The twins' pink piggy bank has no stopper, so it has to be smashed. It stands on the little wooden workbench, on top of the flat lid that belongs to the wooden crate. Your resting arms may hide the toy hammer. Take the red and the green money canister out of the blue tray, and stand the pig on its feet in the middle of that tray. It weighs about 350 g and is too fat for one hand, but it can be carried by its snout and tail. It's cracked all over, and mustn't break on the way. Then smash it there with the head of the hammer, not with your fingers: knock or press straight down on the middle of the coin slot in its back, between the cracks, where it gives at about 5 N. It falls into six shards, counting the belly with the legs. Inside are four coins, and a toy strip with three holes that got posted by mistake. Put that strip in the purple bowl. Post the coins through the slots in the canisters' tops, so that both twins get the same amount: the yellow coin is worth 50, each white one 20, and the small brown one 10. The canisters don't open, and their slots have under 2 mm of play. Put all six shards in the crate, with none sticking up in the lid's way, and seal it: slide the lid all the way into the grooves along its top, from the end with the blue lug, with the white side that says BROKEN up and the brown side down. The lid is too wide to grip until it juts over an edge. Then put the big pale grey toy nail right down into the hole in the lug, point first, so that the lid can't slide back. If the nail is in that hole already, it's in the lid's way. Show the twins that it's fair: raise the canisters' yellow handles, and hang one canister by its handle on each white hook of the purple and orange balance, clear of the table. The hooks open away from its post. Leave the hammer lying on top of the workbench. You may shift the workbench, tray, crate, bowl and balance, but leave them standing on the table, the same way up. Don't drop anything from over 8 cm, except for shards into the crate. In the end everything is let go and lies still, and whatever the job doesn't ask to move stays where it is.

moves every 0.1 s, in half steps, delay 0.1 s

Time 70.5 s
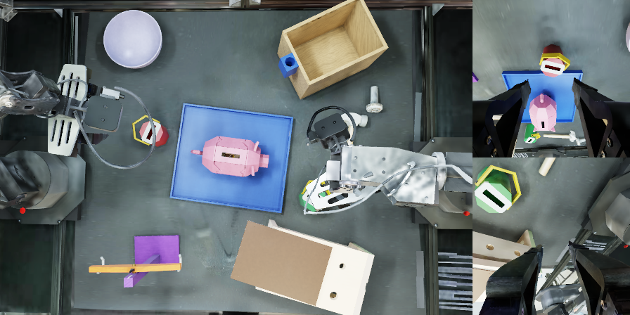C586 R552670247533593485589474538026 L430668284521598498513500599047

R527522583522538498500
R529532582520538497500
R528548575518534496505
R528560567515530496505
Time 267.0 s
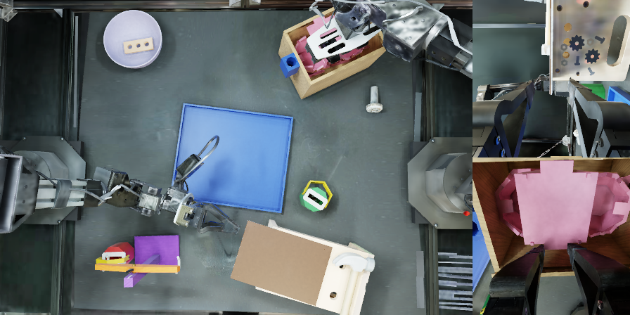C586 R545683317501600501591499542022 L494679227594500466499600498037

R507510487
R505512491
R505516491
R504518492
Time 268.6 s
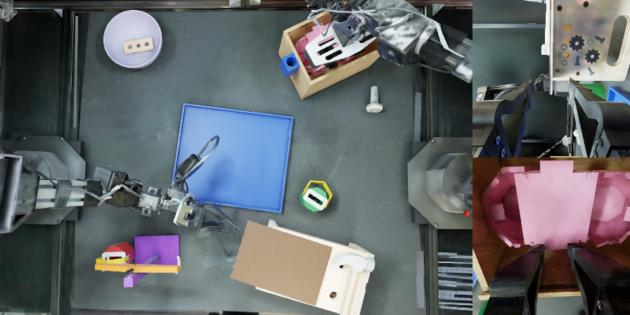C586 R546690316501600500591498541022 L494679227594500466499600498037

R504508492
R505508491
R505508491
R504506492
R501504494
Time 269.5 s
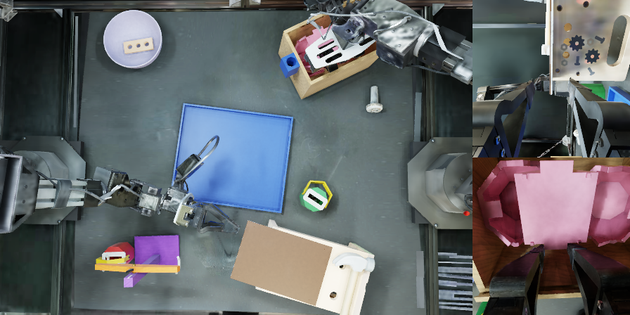C586 R547691315502600500591498542022 L494679227594500466499600498037

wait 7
R501498502501500502514
R500500500500498500514
R497470502501500502512
R493442508502500503500
R492414509504500505500 L512498499
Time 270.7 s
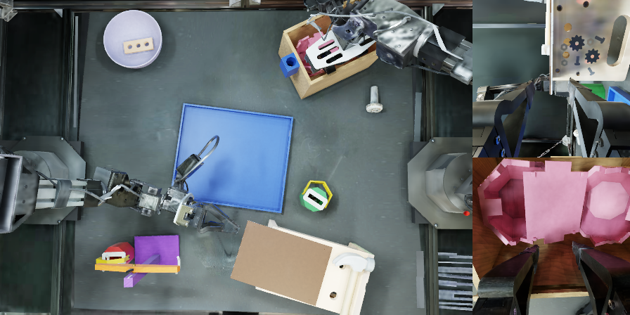C586 R547691315503600499591497542035 L494679227594500466499600498037

R491400512505498506500 L523500494
R495416509504498505500 L523500494
R501426502504484502500 L525504490
R509430495505472496500 L529502488
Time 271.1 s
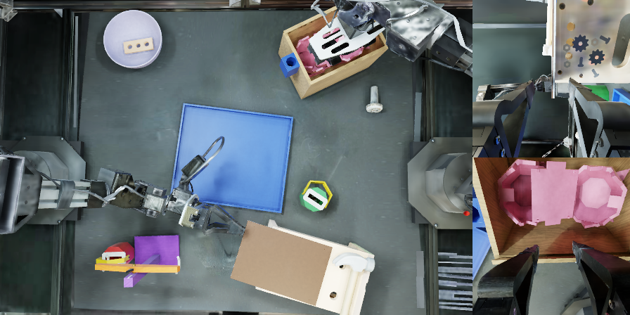C586 R547678315503600499589497545035 L497678227594500466499600498037

R511436491505464493500 L528504491
R510446487507460492500 L527502492
R514458486505458491505 L518504494
R516468485505458491505 L513504494
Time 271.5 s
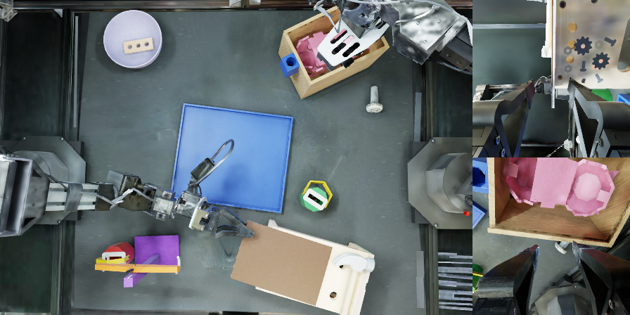C586 R550671313509600502577492563036 L502678225594500466499600498037

R516474485504460492500 L508502497
R517478486504460492500 L505502496
R520486484503460490500 L503502498
R519488482504460489500
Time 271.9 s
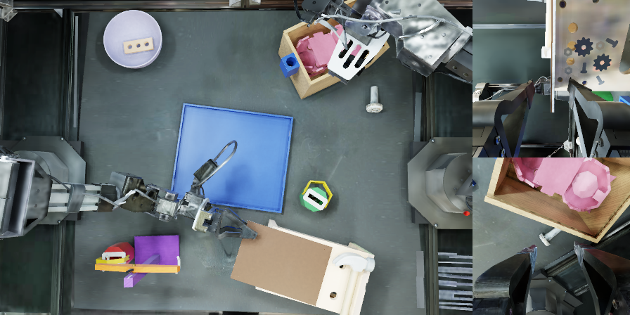C586 R553668310514599506557486581040 L503678225594500466499600498037

R519490482504460489500
R519492482504460489500
R520494484503460490505
R520494484503460490505
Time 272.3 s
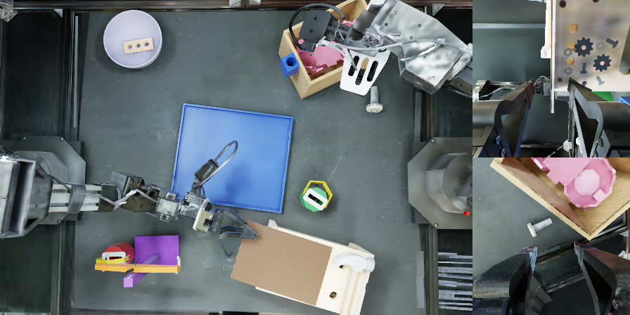C586 R557667308519597512533482593041 L503679225594500466499600498037

R518494484504460489505
R518496484504460489500
R518496484503458490500
R518496484501458489500
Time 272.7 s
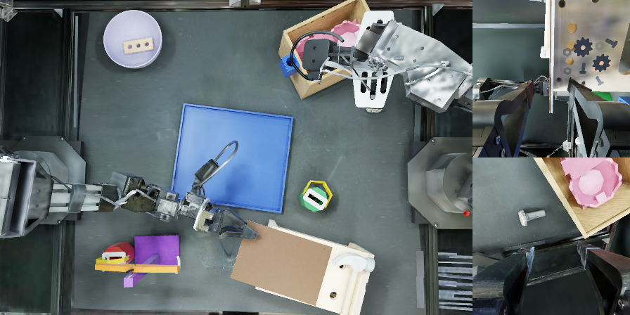C586 R561667305522596519507479598046 L503679225594501466499600498037

R518496484504460489500
R519496485504460489500
R518496484503460490500
R518498484503460490500
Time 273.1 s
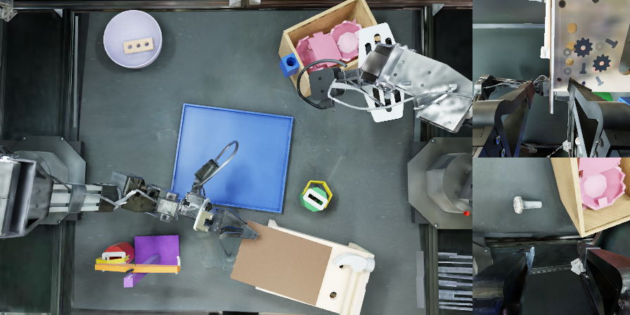C586 R564666303523594526480478595046 L503679225594501466499600498037

R518498484503460488506
R518498484503458488506
R517500486503458488500
R517500486501460489500
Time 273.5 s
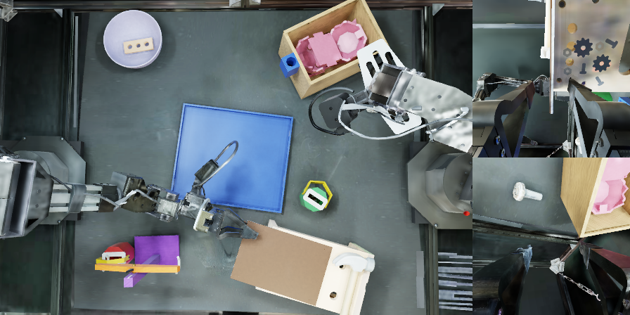C586 R567666301522592533454479586051 L503679225594501466499600498037

R519502485503460488500
R518502484503460488500
R518508484503458488500
R518512484503460488500
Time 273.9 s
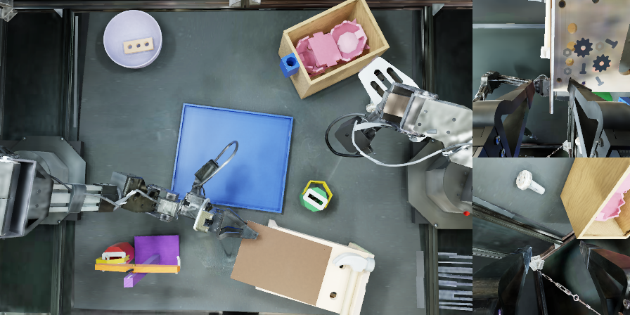C586 R570666299518590540432482571051 L503679225594501466499600498037

R517526486503460488505
R516536485501460489505
R517554486503458488505
R516568485502458486500
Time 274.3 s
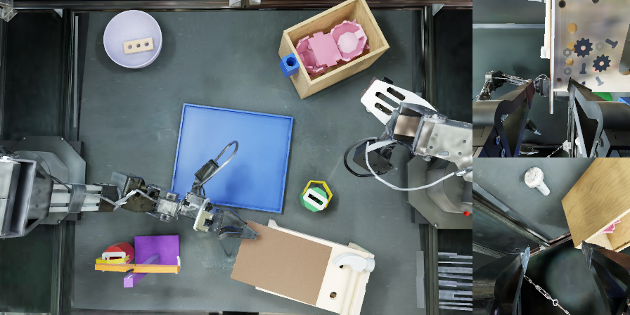C586 R573670296513588545415486552056 L503679225594501466499600498037

R514580486502462486500
R516584488500468487500
R514582489500472487500
R512556493501482489500
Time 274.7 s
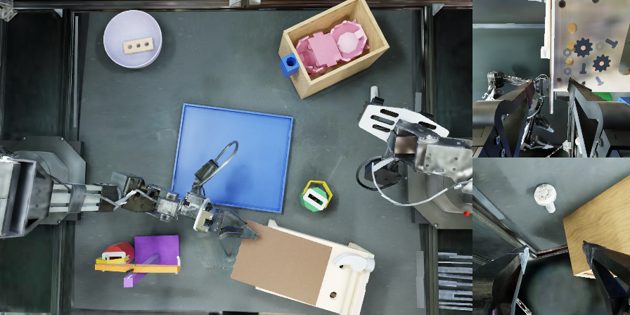C586 R575683294508587549405491531058 L503679225594501466499600498037

R510548497501484492500
R510548500501486492500
R509550498501486494500
R512544499501490492500
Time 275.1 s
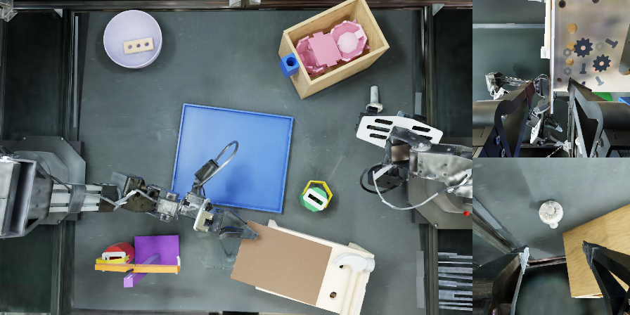C586 R575690294506586550403494522058 L503679225594501466499600498037

R509532498501492494500
R510526503501496494500
R509524505
R509522508
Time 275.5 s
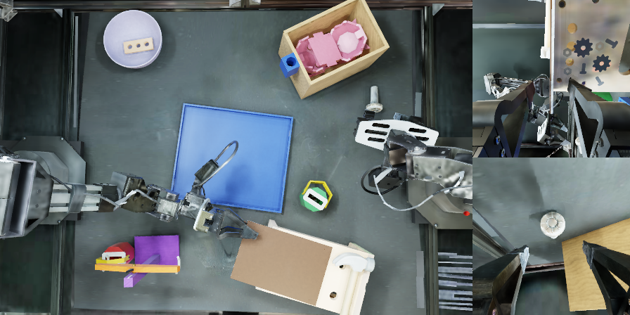C586 R576696294504586551401495517058 L503679225594501466499600498037

R510522510
R512518509
R513518510
R513518510
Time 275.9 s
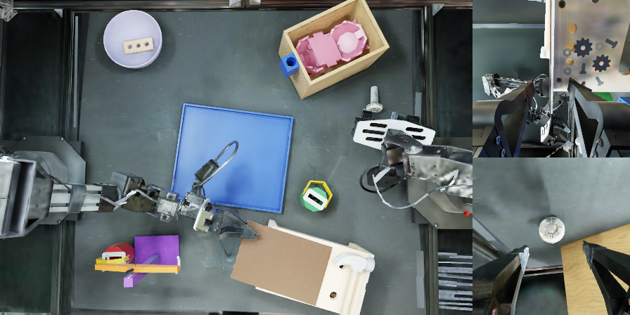C586 R575698295504586551401495515058 L503679225594501466499600498037

R512514509
R512510506
R511506504
R512506503
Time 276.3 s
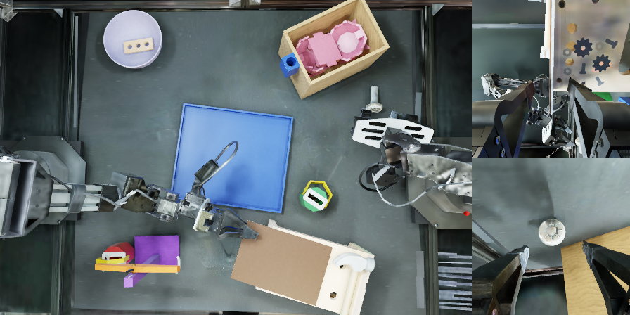C586 R575700295504586551401495515058 L503679225594501466499600498037

R510506503
R512506503
R510506503
R506502501
hold
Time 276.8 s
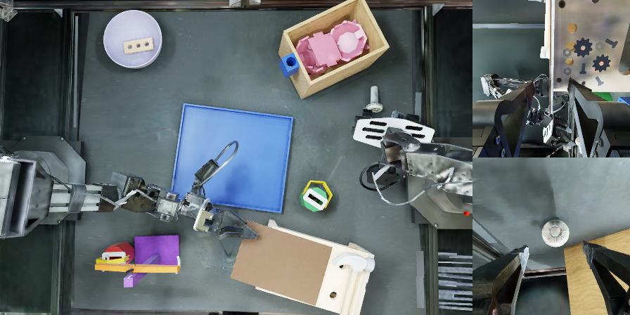C586 R576700296505586551401496516058 L503679225594501466499600498037

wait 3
R499512508500496500500
R500522516
R499526518500494500500
R499518511
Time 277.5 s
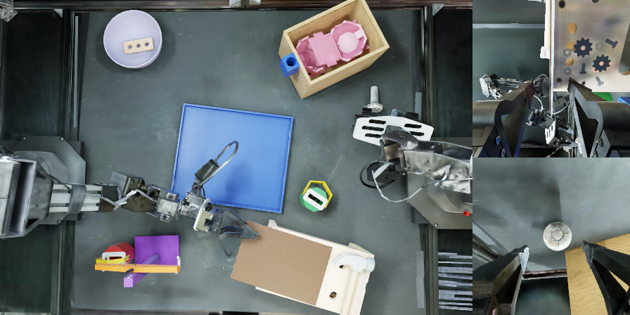C586 R577703297506586551401497515058 L503679225594501466499600498037

R499514508
R499514508
R499514508
R499514508
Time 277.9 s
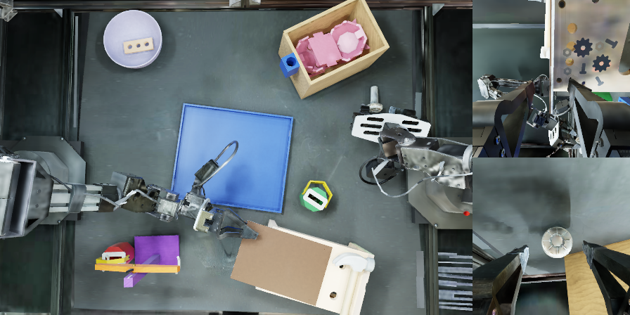C586 R577705299505586551401497514058 L503679225594501466499600498037

R501514507
R501514507
R501508504
R500504500
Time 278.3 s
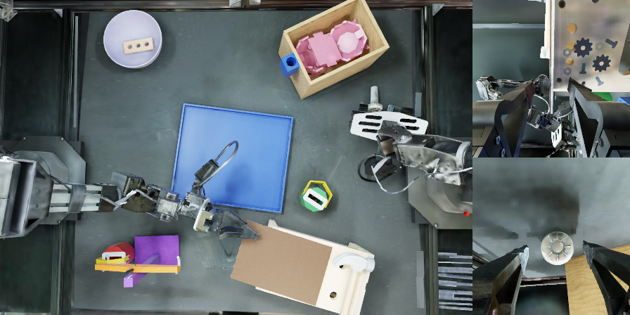C586 R577708301505586551401497514058 L503679225594501466499600498037

hold
hold
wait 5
R498500501500500500467 L500500500500500500464
R500500500498500501467 L499500498502500499464
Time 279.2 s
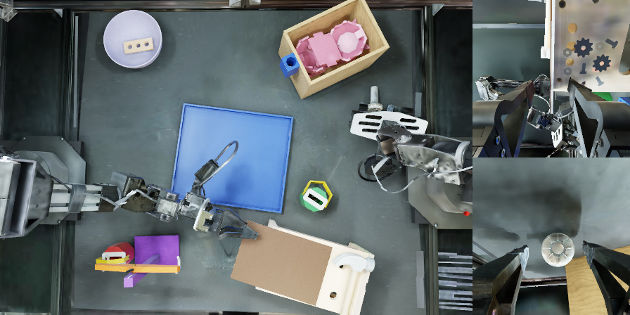C586 R577708301505586551401497514052 L503679225594500466499600498029

R500500500500500500480 L498500501500500500479
R500500500500500500491
R500500500500500500491
R500500500500500500491
hold
R494480499 L492488503
R489458499501500504490 L485480510
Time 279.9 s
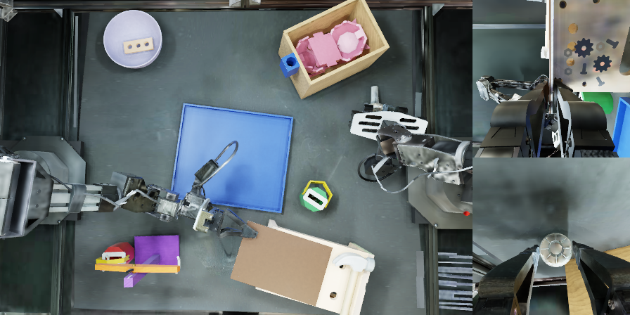C586 R577708301505586551401497513034 L503679225594500465499600498003

R486432498501502507490 L474466528503496498498
R484418500497504510490 L466462547508490497498
R486428498496504508490 L471468551508488497498
R486428501495508509490 L468476556510486497498
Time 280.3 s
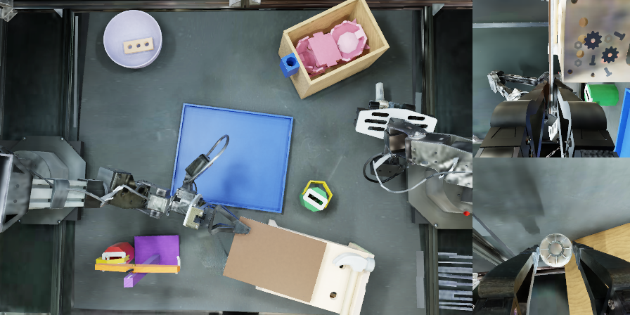C586 R576698300503587550401496514034 L499674228594500467500600500003

R486420508493512511490 L464484561515484496498
R484412512493512511490 L460486569518482496498
R481408512493514513490 L461484574518480496498
R481408512491514515490 L460484572518480494498
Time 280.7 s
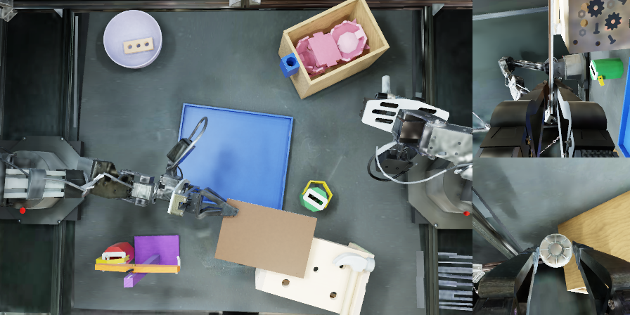C586 R575685301502589546402492519034 L494671238597501475502600509003

R481408512491514515490 L460486569519480495498
R478410515485518517490 L464490564525480496498
R472410519482520519490 L467490559529480498498
R476430519485518517490 L475494543523486497498
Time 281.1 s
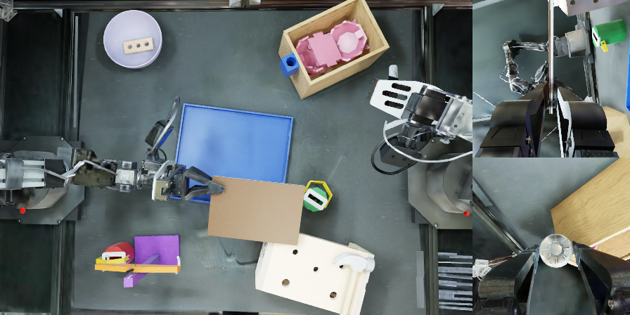C586 R573673302499591540404488526034 L488669248599500484503598521003

R475444520485520520490 L480498536527488499498
R468452520480522523490 L482500535533488500498
R466460524478526527490 L484498535540488499498
R464470526478528527490 L485502532541488501498
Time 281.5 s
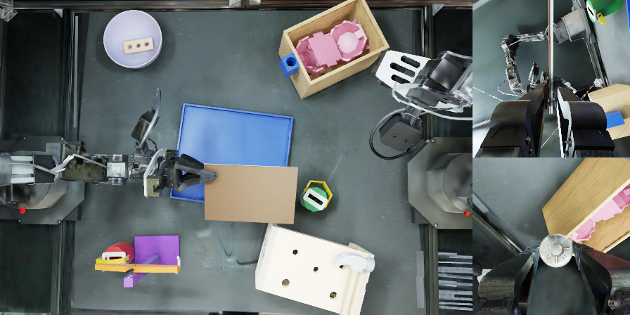C586 R569663305493595529411480542034 L485668255600500492503591542003

R464480526478528527490 L488504530541488501498
R463486527478528527490 L488504527540488502498
R463488527477528529490 L490502526540490502498
R463486527477526529490 L490502526541490503498
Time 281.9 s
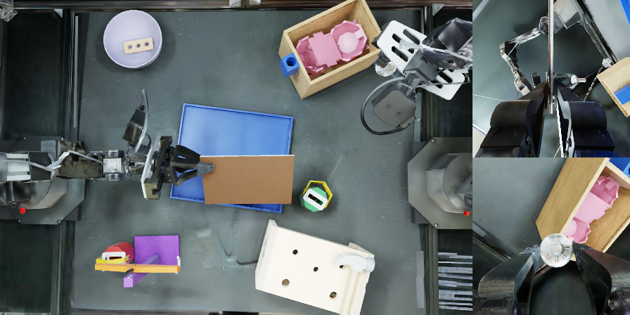C586 R565662307484597519421476557034 L484669259600501497501578562003

R463486527477528529490 L490504526541490503498
R461484528479528529490 L489504524539490505498
R461484528479528529490 L488506527539490505498
R461484528479528529490 L488504527541490506498
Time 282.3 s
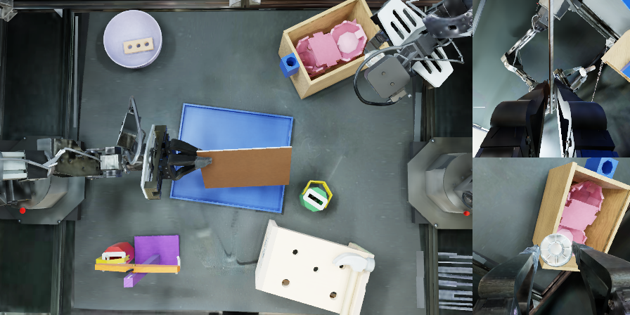C586 R559663311471595506437476574034 L483669264600502503496556582003

R462484530478530530490 L490506526541490506498
R464482528478530530490 L490506523541490506498
R462482530478530530490 L490508523541490506498
R462482530478530527490 L490508523539490507498
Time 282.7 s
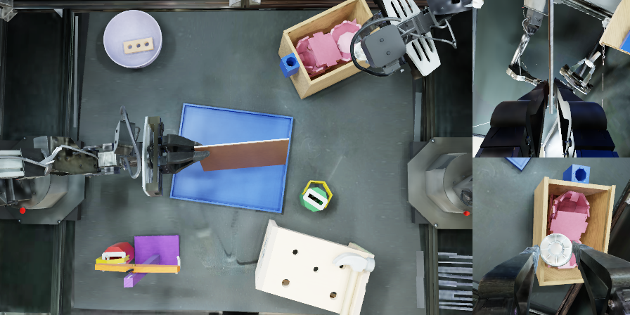C586 R554663314457590499454479587034 L481669268600504508491532594003

R461480531479528529490 L493506523539492507498
R462480533479528529490 L493506521539492507498
R465482530478530530490 L493508521539492507498
R464484528477530529490 L494510518539492507498
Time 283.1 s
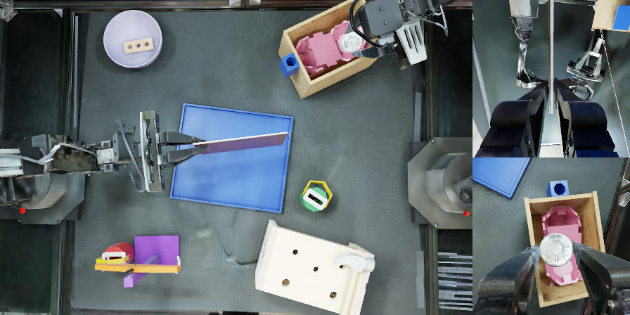C586 R548663317444583495472487595034 L481669272599504512487506599003

R468486528478530527490 L495512519539492510498
R469488525477528526490 L495514519539492510498
R473488521482522522490 L495516519539492510498
R480488516486518518490 L495516519539494510498
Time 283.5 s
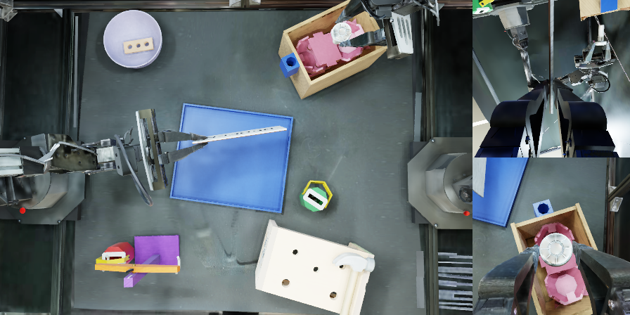C586 R543663321432573494489497599034 L480669275599504516485478596003

R487490510491512512490 L496516521537494512498
R494490505495506507490 L496514521537492512498
R497490505 L498514517537494512498
R497488505 L498516517537494512498
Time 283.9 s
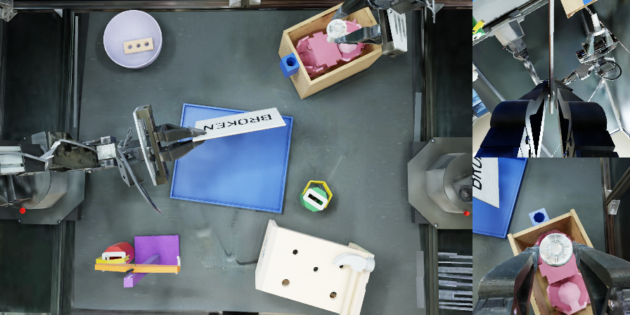C586 R541663322428569495494501600034 L480669278598504520484453587003

R497486505 L499514521537494512498
R497486505 L497512522537492512498
R498488504 L500510523539492510498
R497490502 L500510520537494512498
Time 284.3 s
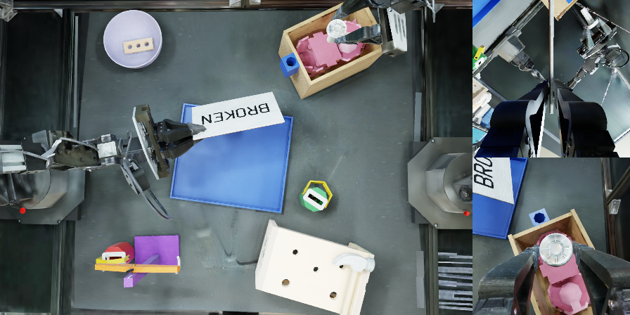C586 R541663322428569494495502600034 L479670281597505523486431571003

R498492504 L502508522537494512498
R498492504 L503508523537494512498
R500494503 L506508523537494512498
R500496500 L507510525537494512498
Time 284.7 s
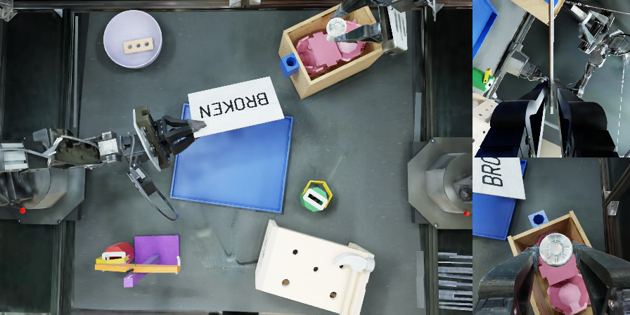C586 R541662322427568495495502600034 L479669284596505526490416553003

L512512531537492512498
L516514533537492512498
L524514537533492512498
L526514536526492510498
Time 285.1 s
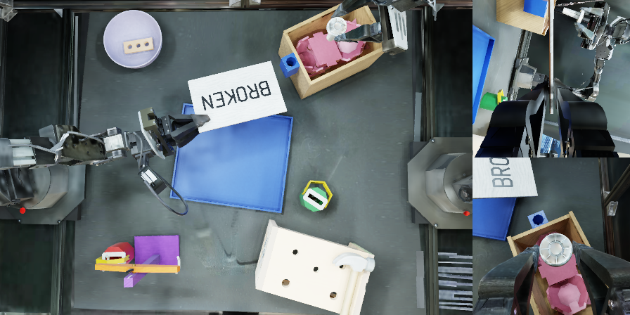C586 R541662323427568495495502600034 L481670288595504530496404526003

L524514534521492507498
L517510525512494503498
L513506523510496503498
L512506521508496504498
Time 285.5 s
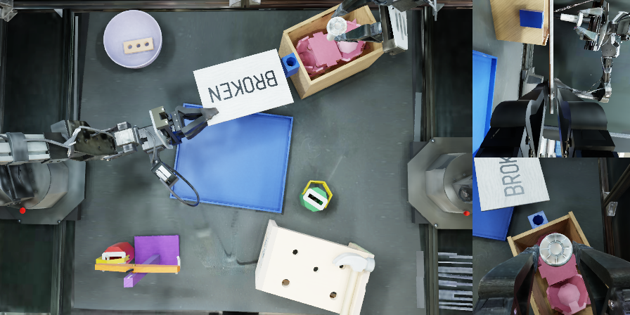C586 R541661323427568495495502600034 L484671291594504532500401513003

L513506523507496502498
L513508520507496502498
L511506517504496502498
L510504515504496502498
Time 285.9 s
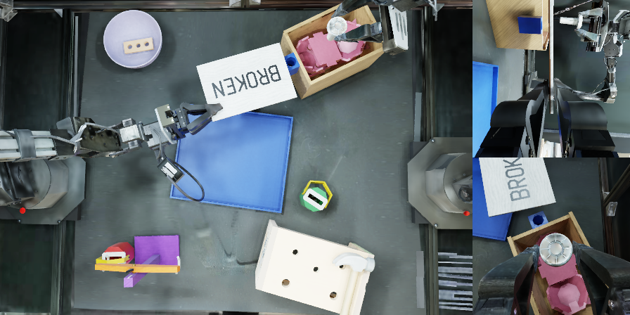C586 R541661323427568495495502600034 L486672293594504534502400506003

L511506517507496502498
L505506516
L503504513
L501500512
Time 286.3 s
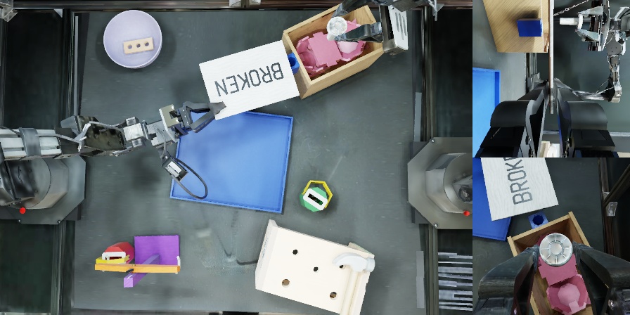C586 R541661323427568495495502600034 L487672294594504534504400502003

L501502512
L502500509
L500502510
L501498507
L499500506
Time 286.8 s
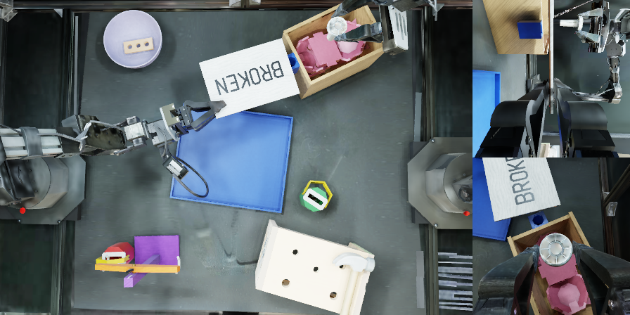C586 R541661323427568495495502600034 L488672295594504535504400502003

hold
hold
hold
hold
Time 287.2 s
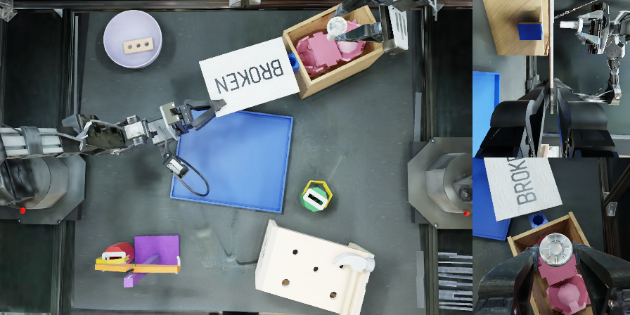C586 R541661323427568495495502600034 L488673296593504535503400503003

L508506501498498501498
L514512502498494501498
L519514498500494500498
L515510490
